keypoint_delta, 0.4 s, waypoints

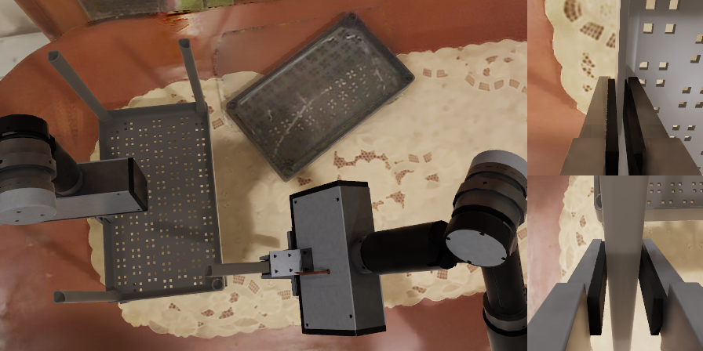R 18 669 27, -55 83 -4, -8 -1 100, 13. L -219 769 102, 1 99 -13, 99 1 11, 3. Camera 872, 1 98 21, 100 -1 0

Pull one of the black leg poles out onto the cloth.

R634605515641541526646541500 L500500500495500499504500500
